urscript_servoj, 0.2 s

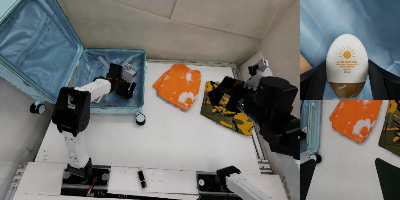R joints 17 53 80 -53 5 23, 249 -229 361, 88 18 -45, 4 -95 -31, 95. L joints -13 115 77 -17 14 16, 455 172 47, 50 -37 -79, -56 -83 3, 60. Camera -91 23 840, 54 1 -84, 5 -100 2
servoj([0.2996, 0.9329, 1.3898, -0.9203, 0.0863, 0.4053]) # right
rq_move(2) # right
servoj([-0.2299, 1.9995, 1.3442, -0.2905, 0.2519, 0.2817]) # left
rq_move(94) # left

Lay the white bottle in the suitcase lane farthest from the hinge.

servoj([-0.2461, 2.0070, 1.3112, -0.1383, 0.2492, 0.2729]) # left
rq_move(134) # left
